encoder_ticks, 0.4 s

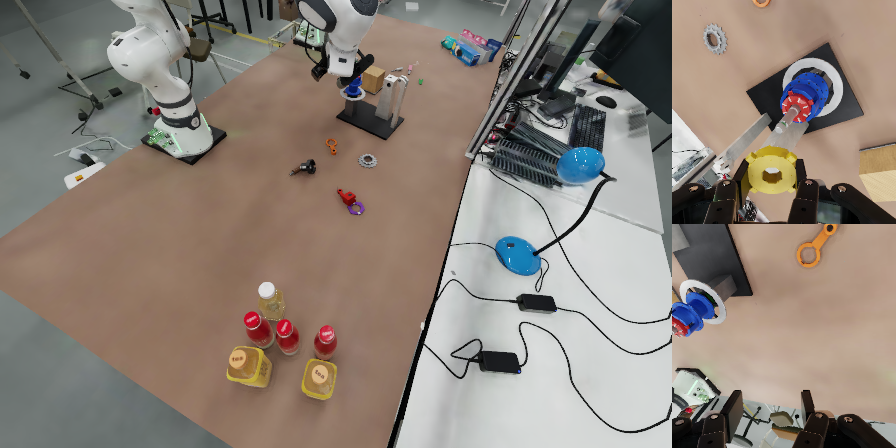R joints 8 5 5 -113 33 94 17, 419 -271 303, -48 45 -75, -31 -89 -33, 54. L joints -83 14 24 -106 26 129 52, 416 -7 316, 48 3 -88, -71 59 -37, 40. Camera 834 -1081 767, -20 53 -83, 89 44 6
2142,2107,2107,757,2429,3117,2242,54,1103,2202,2323,847,2347,3515,2643,40

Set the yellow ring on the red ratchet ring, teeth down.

2133,2008,2098,644,2369,3199,2144,54,1161,2300,2293,993,2224,3397,2804,0
